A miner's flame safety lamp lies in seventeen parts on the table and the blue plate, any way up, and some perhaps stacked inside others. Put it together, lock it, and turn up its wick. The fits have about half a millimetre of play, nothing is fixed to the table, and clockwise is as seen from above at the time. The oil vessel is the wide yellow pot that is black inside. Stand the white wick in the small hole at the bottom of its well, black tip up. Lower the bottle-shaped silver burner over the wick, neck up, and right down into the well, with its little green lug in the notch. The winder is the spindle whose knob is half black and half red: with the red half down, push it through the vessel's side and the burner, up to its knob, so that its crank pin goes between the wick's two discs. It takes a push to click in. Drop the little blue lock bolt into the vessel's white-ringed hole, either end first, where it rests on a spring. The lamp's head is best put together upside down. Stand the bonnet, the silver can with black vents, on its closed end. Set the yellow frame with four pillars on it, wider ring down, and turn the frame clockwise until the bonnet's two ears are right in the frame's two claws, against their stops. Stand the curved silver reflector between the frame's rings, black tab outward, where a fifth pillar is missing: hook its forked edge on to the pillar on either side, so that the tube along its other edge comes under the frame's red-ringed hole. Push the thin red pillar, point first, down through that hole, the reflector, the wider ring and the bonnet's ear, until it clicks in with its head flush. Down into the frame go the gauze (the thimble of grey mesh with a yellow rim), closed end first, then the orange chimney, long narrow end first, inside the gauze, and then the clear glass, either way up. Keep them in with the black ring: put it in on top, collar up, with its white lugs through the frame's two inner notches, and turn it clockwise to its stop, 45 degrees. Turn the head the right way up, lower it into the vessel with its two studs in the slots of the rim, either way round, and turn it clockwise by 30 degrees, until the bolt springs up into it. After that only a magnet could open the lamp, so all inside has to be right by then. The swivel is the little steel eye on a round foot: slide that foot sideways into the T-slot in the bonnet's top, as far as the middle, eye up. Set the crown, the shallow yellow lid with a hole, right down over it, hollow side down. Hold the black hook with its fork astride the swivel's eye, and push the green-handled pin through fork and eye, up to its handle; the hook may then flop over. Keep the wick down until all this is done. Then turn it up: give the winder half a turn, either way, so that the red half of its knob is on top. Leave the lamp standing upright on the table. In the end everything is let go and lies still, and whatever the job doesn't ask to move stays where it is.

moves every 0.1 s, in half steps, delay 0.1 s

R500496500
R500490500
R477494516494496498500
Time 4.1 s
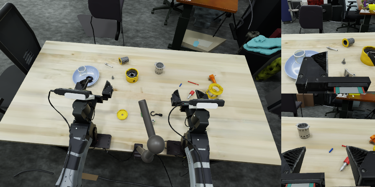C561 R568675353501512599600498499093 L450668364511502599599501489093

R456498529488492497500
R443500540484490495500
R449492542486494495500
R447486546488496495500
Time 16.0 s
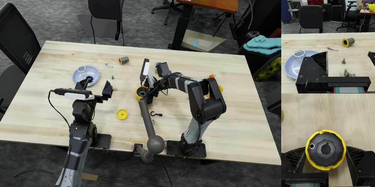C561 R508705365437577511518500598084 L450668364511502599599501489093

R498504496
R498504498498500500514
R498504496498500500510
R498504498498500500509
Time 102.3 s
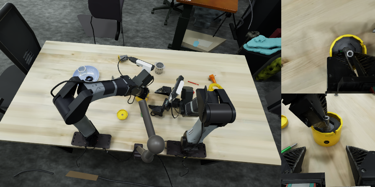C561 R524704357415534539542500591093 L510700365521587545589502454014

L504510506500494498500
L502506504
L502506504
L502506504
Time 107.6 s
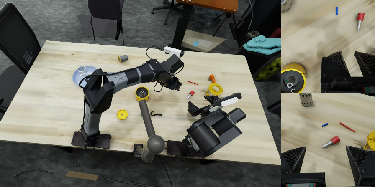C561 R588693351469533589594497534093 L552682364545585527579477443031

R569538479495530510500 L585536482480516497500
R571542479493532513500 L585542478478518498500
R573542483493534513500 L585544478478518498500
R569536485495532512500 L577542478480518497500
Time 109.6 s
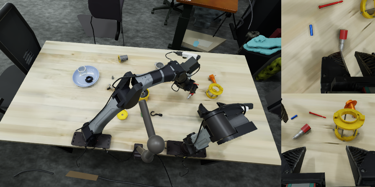C561 R607701347491535593600501509093 L579696367551585511572465439031

L501544486494502506500
L501544486494502506500
L499540486494502506500
L497532490494502506500
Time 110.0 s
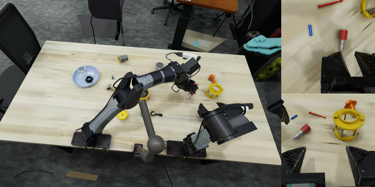C561 R607701347491535593600501509093 L579698366551586511572465439031

L498520494
L498508498
L498496498
L500492498
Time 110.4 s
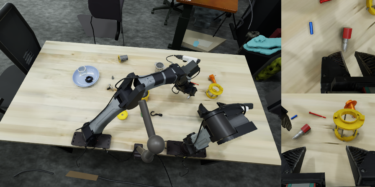C561 R607701347491535593600501509093 L579702365548587509572466440031

L500492500
L500492502
L502492502
L502492502
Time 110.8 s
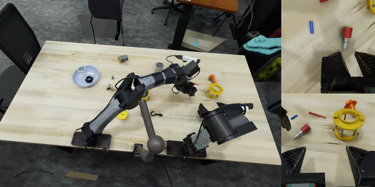C561 R607701347491535593600501509093 L579702365548587509572466440031

L502494502
hold
hold
hold
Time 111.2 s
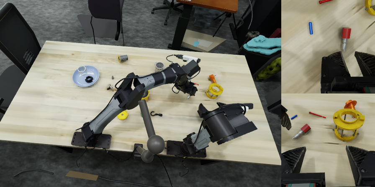C561 R607701347491535593600501509093 L579701365549587509572466440031

hold
L493512492496502502500
L489526483494504504500
L493544480496512502500
L495560480498518502500
L497552482500518502500
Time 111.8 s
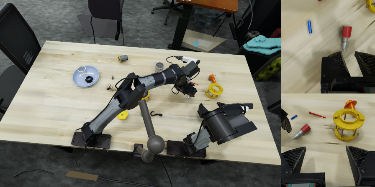C561 R607701347491535593600501509093 L579704364549587507571465438031

L499546486500516502500
L501548488500512502500
L499556490500510504500
L493556488498506506500
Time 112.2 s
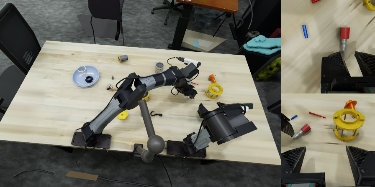C561 R607701347491534593600501509093 L581706363552585505565464433031

L493548492498504506500
L500536496500502504500
L504530500502500504500
L508526503504498502500
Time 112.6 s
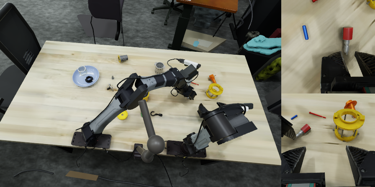C561 R607701347491534593600501509093 L581710363551586504565465433031

L513518507
L512510505
L510508503
L504510500
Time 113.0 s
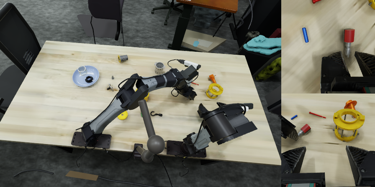C561 R607701347491534593600501509093 L582711364551586504565465433031

L504512500
L502512500
L502512500
L502510500
L502508500
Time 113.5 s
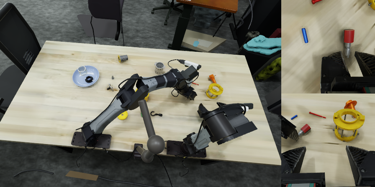C561 R607701347491534593600501509093 L583711363551586505565465432031

L500506502
hold
L500502502500500500495
L500504500500500500495
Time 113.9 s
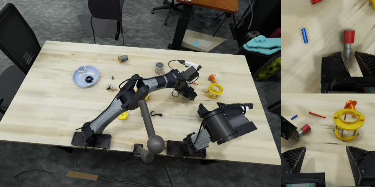C561 R607701347491534593600501509093 L583712363551586506565466432030

L500502500500500500490
L500502500500500500490
L498502500500500500490
L498500500500500500491
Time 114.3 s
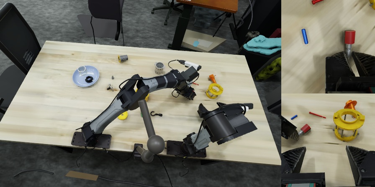C561 R607701347491534593600501509093 L583712364551586506565466432017

L498500500500500500493
L498500498500500500494
L498500498500500500495
L498500498500500500495
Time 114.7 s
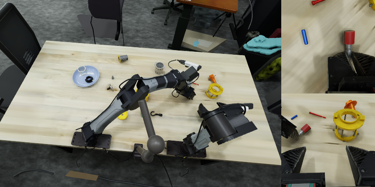C561 R607701347491534593600501509093 L583712364551585506565466432011

L496502498500500502505
L496502498
L496500498
L496500498
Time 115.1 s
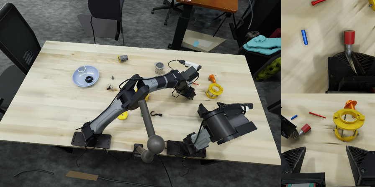C561 R607701347491534593600501509093 L583712364552585506565466432011

L496502498
L496500498
L496500498
L496500498
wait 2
R512492503500500496500 L500478500502500498500
R523484506501500492500 L502454502504502494500
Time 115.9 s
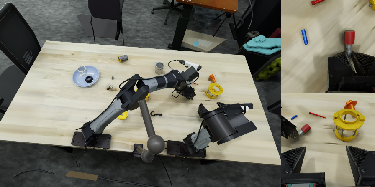C561 R607701347491534593600501509093 L583712364551586507565466432011

R523482508501500492460 L498426502508502493500
R521484506501500492460 L494396502510504493500
R514488505502500496467 L502390506511504489500
R514490505502500496486 L497374508519508485500
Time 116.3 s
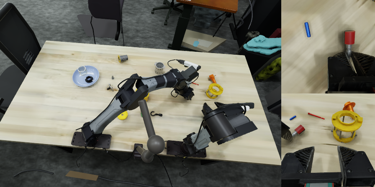C561 R609700348492534594600499509050 L579710363547588506567469433011

R514490505502500496493 L484368507525512486500
R514490505 L474380504525512490500
R510492503 L473380512527510490500
R506496502 L469388520525508490500
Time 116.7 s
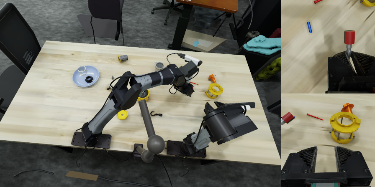C561 R610699348492534594600497509040 L575697363549586512564474428011

R502500500 L466390527525508490500
L472402526521506490500
L466400523529510490500
L456400523535512489500
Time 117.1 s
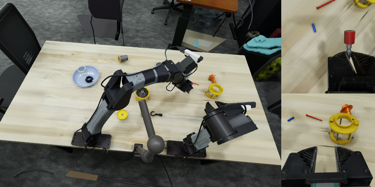C561 R610698348492533594600497509040 L570686363551584519560480423011

L450414524543516489500
L450424524547516486500
L441444522549518490500
L435462521552518492500
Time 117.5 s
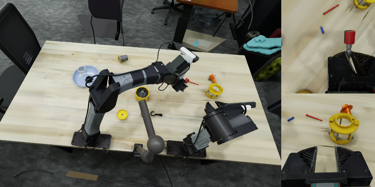C561 R610698348492533594600497509040 L562679364556577530554493416011

R475488508492496505500 L437468521550518494500
R449474516484490507500 L441468518546518497500
R443460522484486501500 L453464520540516495500
R444458524480486501500 L457462513542520493500
